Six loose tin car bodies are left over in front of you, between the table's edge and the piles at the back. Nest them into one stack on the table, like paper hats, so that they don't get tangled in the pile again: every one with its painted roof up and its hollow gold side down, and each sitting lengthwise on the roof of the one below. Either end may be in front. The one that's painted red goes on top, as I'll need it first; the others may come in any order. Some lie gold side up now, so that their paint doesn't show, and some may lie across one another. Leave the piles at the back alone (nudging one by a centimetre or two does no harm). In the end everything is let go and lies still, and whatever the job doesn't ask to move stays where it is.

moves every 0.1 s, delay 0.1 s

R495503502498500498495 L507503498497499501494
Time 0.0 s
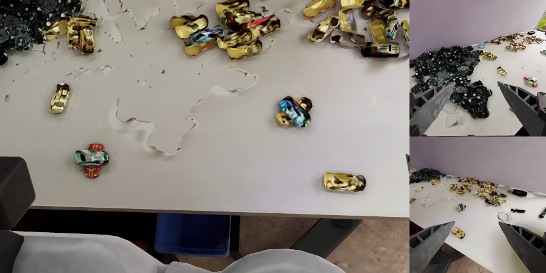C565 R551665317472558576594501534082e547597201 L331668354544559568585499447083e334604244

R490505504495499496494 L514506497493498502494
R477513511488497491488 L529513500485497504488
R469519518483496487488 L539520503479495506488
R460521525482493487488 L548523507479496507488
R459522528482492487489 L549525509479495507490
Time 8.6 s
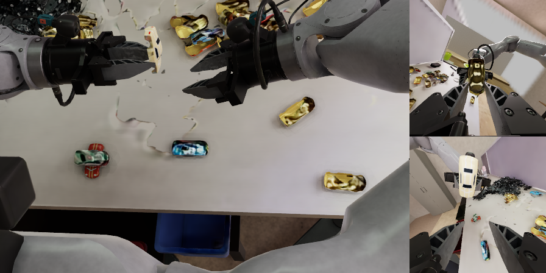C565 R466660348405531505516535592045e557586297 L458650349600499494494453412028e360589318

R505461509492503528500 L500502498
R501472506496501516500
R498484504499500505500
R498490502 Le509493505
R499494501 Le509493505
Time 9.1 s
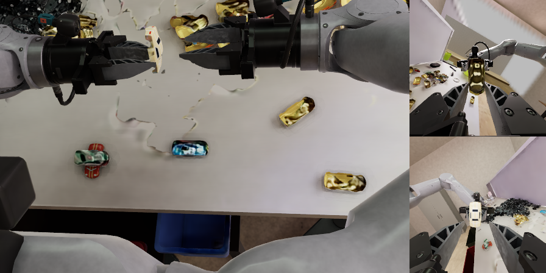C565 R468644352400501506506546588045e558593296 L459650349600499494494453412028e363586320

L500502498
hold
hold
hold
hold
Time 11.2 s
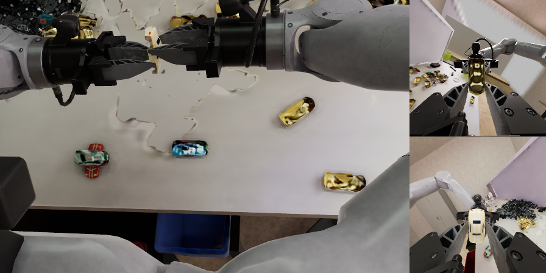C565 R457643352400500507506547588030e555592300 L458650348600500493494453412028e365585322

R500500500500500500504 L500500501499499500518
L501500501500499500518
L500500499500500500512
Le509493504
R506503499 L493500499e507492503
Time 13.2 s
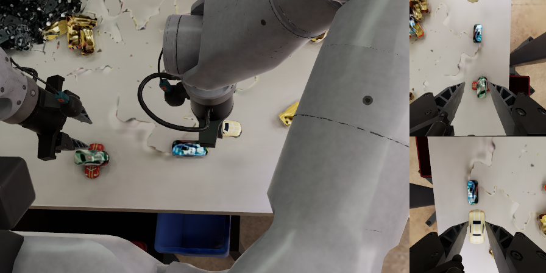C565 R472698342495600501509500600030e524575320 L414694339523597506498506400044e403554322

R501511497499498497500 L485522490501505515500e521516506
R502505499 L492515491500502505500
R501501501 L493507496
L495502498
L497500500
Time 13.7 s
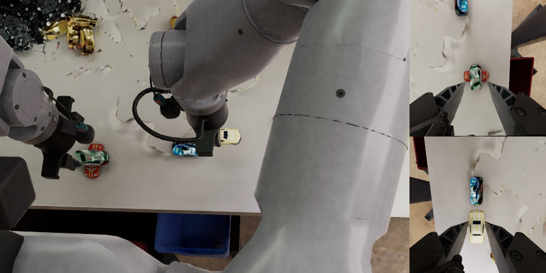C565 R472702340500600500506500600030e519577322 L408702335505600507490507401044e413560324

L498500500
hold
hold
hold
hold
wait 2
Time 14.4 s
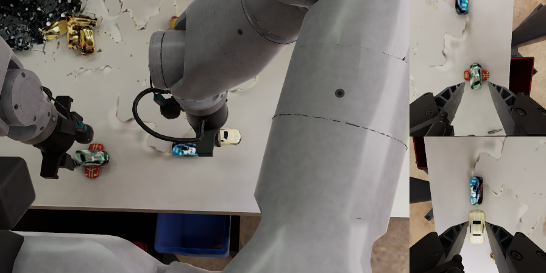C565 R472702340500600500506500600030e518578323 L408702335505600507490507401044e413560324

R492501501500500500508
R484502501
R469507500 L500506501500499500495
R459510499 L500513502501499500495
R462515498500499500500 L500518503502499500495
R471518498 L500519502502499500495
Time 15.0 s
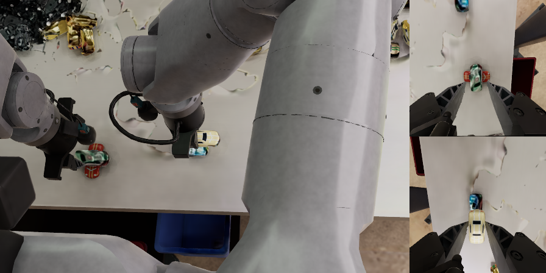C565 R460705341500600500507500600030e511582325 L408705336505600508491508401041e413563325

R486517498 L500517501501499500495
R494514498e486507501 L500514501500500500495
R499513500e489504501 L500508501500500500495
R501512501 L500502501500500500495e494502502
R500507500 L499500501500500500495e494499501
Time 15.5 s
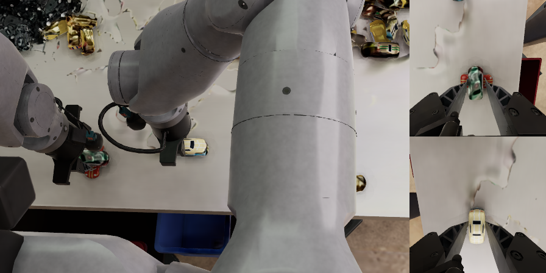C565 R455712341500600500506500600030e503588326 L408712336504600509492509401034e413569328

R501504499 L501500502500500499495
R501502499501500499516 L502499501501500499495
R501502499500500499516 L501499501501500499495
R500493497499500500511 L501492500500500500495
R500484499 L500485501500500500495
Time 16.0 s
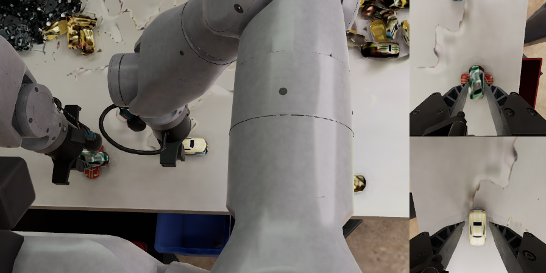C565 R455713340501600500506500600045e503587326 L408711336505600509492509401029e413567327

R512474505501497500500 L513474503499500500495
R523469509501494500500e514465495 L526468504498500501508
R543470516501487500500e521460492 L546470510498500502500
R558473521501481500500 L558476512496500502500
R568480523501480499500 L560489513497501501500e509498497
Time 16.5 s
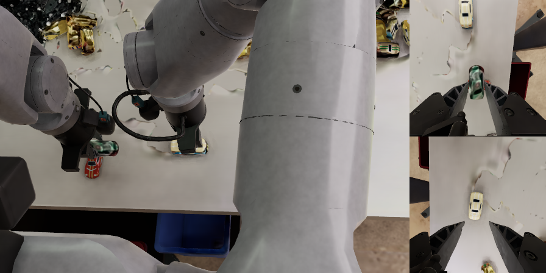C565 R466702343499600500490500600046e509576324 L420699337502600503494503400029e416558323

R568486523501480499500 L552499513498500501500e504510504
R568496521501480499500 L537507506
R568502522501481499500 L524510505
R557509518500486499500e523509496 L509508500
R546514516501490499500e520515498 L504504499e492506505
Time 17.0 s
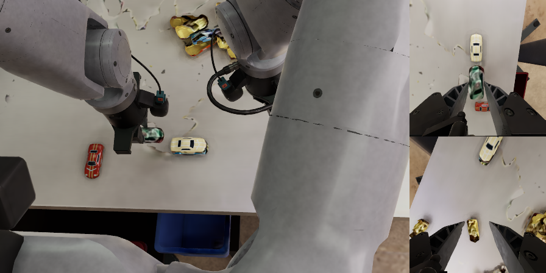C565 R498699353500600500453500588046e519568320 L438700341500600500494500400029e420561323

R528515508500495501500 Le489503505
R518513504
R507507502
R503503500
hold
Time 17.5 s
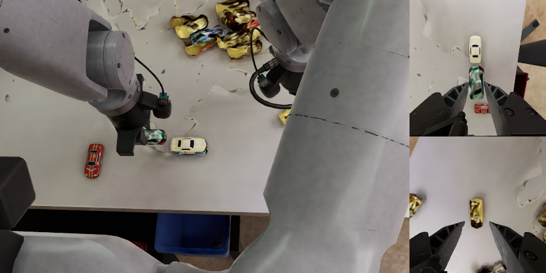C565 R509704357500600500447500585046e525574320 L439700341500600500494500400029e419562324

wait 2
R502506501500499500495 L508501500
R503512501500497500495 L516502500
R504517501500497500495 L531505498
R503519500500497500495 L541508497
R502517500500499499495 L537513497e507523507
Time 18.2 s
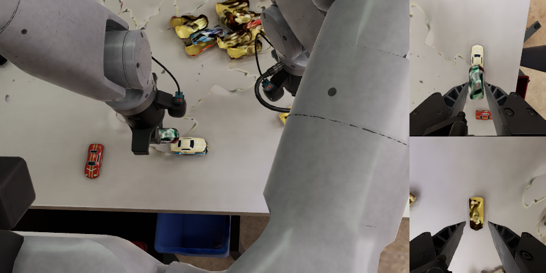C565 R511709357500600501445499583040e524577320 L447701341500600501495501400029e421565324

R500514499500500499495 L527517497499501500500e501526508
R499508500500500500495 L514517497
R499503500500500500495 L506514498
R499500501500500500495 L500512499
R499500501500500500495 L499512500
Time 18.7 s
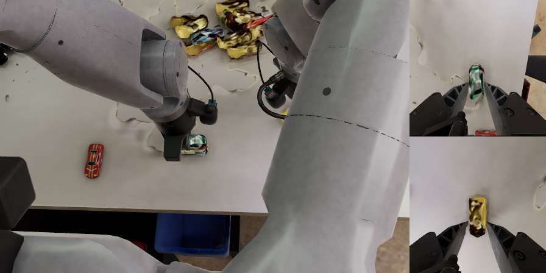C565 R511714357501600501444500583032e523581321 L456708341500600500494500400029e424574327

R499500501500500500495 L499508500
R498500501500500500495 L499503499e495505503
R498493500500500500495 L499502499500501500517e495504503
R499486500500500500495 L499501498499500500517
R491476500501504506508 L499493499499500500511
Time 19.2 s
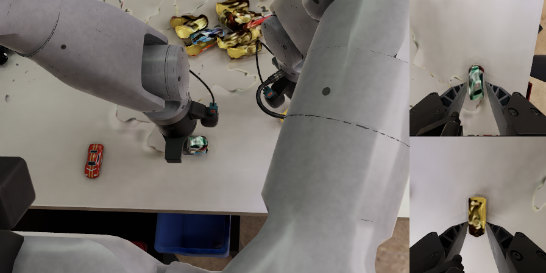C565 R511712357501600500444500583030e524580321 L456711341500600500493500400039e423576328

R483471500501509512500 L499486500
R475466499499516522500 L498477503500498494500
R471464498498520528500 L497471503499496489500
R473463498496522530500 L491465508498492479500
R472462498494521531500e545507469 L490461509497490470500
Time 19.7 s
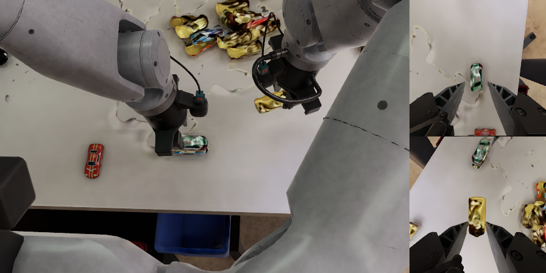C565 R497696355463593501471487595030e538575312 L456700342518598498498499400044e410569327

R472461498492520531500e540513471 L483459510495488467500
R471461497490520532500 L483458509493489467500
R472462495487517531500 L483457510492489467500
R472463495486515531500 L484457511491489466500e425520478
R471463497484513531500 L485457512490491466500e435528477
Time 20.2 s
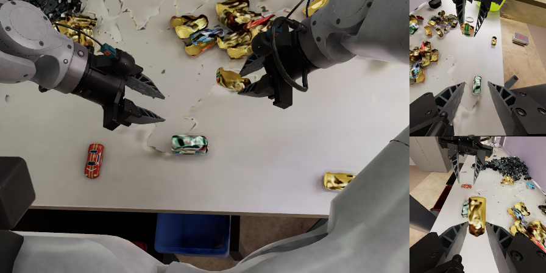C565 R483677353423563504505499600030e552580302 L451680345567574494509484402044e377566323

R470462495482511531500 L487457512489491466500
R467462495482508531500 L489456512489493467500
R464462495481506531500 L489456511489494467500
R463466495483504526500 L493458511489496469500
R463469494485501521500 L496461509489498472500
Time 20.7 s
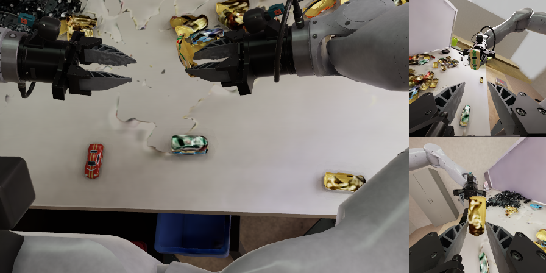C565 R465656352401514507512536593030e554590301 L446656350598521494503460409044e356580315

R471478494492500512500 L500472507494499483500e503509504
R480487495498499504500e499503501 L502483505498499494500e506493505
R490493497 L503491500
R497497499 L501496498
L500500498
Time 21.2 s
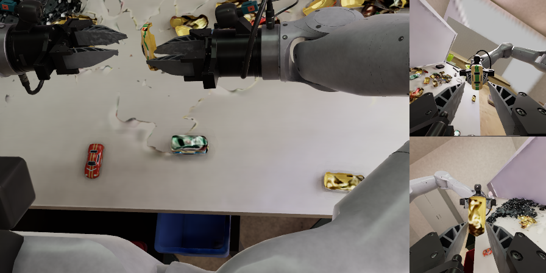C565 R455648351400500506506546589030e553594302 L446645353600500495495453412044e356584315

hold
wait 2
L507499499
L514500499
L520499500
L523499500e518494513
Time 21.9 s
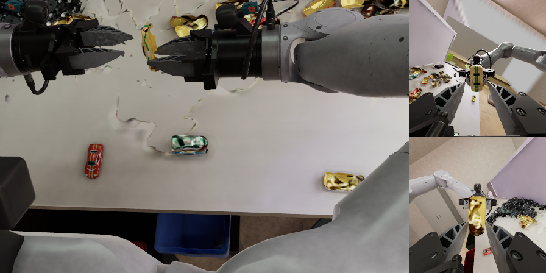C565 R455648351400500506506546589030e553594302 L450645352600500495495453412044e358584316

L521499499500500500494e519492513
L517501497500501501494
L508500499500501500488
L503500499500500500488
L501500500500500500488
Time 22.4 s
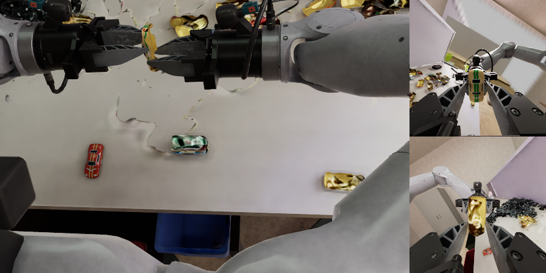C565 R455648351400500506506546589030e553594302 L457645352600500494495453412034e363582320

L500500500500500500488
L500500500500500500490
L500500501500500500494
R500500500500500500517 L500500501500500500494
R500500501500500500517 L500500500500500500494
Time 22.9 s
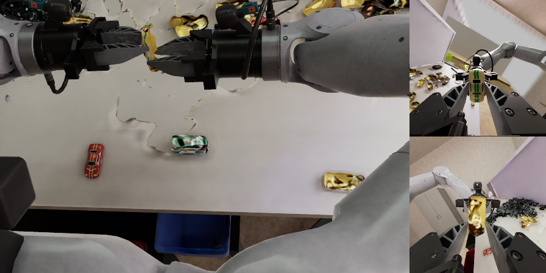C565 R455648350400500506506546589032e553594302 L457645352600500494495453412029e363582320

R500500500500500500511 L500500500500500500504
Le507494504
R507500500 L493503500e506494503
R513500500 L486507498501501502500
R528507497501501496500 L480520498505500514500
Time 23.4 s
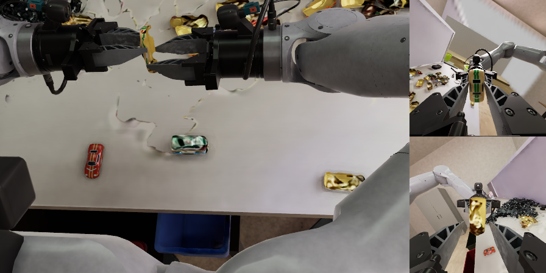C565 R456648350400500506505546588045e554594301 L456646352600500493494453412029e366580321

R539514493501501492500 L477531497510500526500
R548523489503501483500 L481535495513502533500
R550530486505500475500 L485537493513504535500
R550532485506499471500 L488537491512506536500
R549532484507498469500 L490538490511507536500
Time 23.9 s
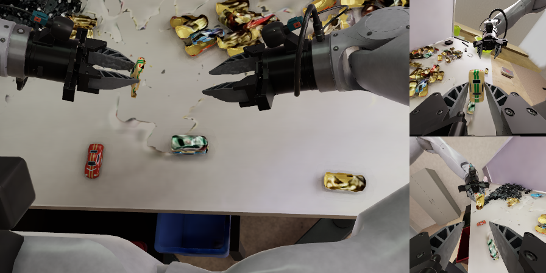C565 R477661343404529505516539591045e561588291 L447664349587549495511472405029e375564320

R547533484507497468500 L492538490510509536500
R545533484506496468500e512491469 L493538489509510537500e562479499
R542533483506495468500e509494474 L494538489508512537500e564490499
R540533483505495468500 L498536489506512535500
R539534481503494468500 L498535490504512533500
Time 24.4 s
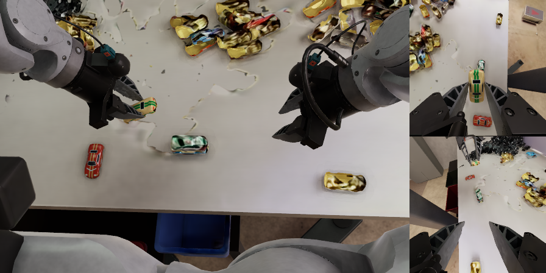C565 R501681333438578503526517595045e566581279 L441685345537593498506495400029e404552321

R539534480503492468500 L499534490503511531500
R539534479501491468500 L500526492502507520500
R538534478500491469500 L501519493501504509500e503518509
R532529480499493476500 L498510498e483510512
R525523480497495483500 L502504498
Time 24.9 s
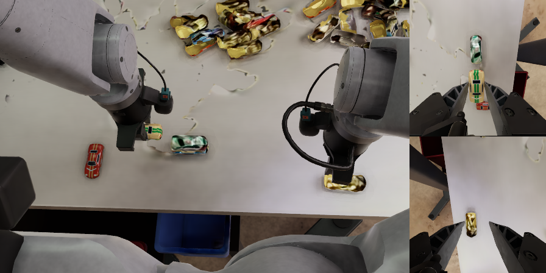C565 R522699324490599502519500598045e564577283 L440698342499600500493500400029e424559321

R518515487498497492500
R511510491e503506496
R507505496e504505494 Le492501503
R503502498 Le492501503
hold
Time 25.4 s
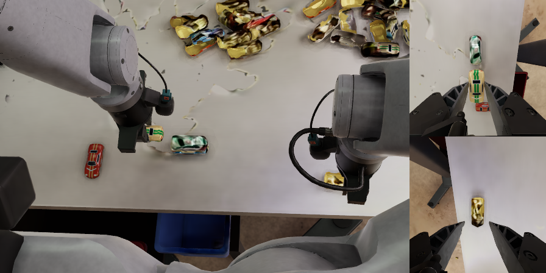C565 R529704319500600500515500599045e563579286 L440698341499600500493500400029e421560323

hold
hold
hold
hold
hold
hold
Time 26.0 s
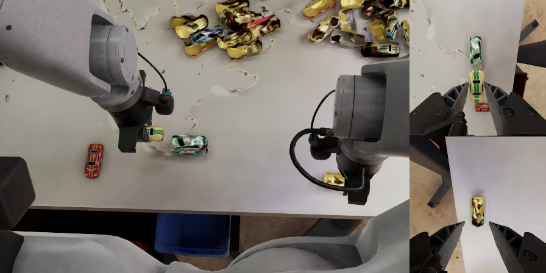C565 R529705319500600500515500599045e563579286 L440698341500600500494500400029e420561323

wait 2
R500506500500500500495 L509501499500501500508
R501513501500500500495 L517502499
R500518499500500500495 L532506498
R500519498500500499495 L542510497e507520506
R500517497499500500495 L538514496e504525509
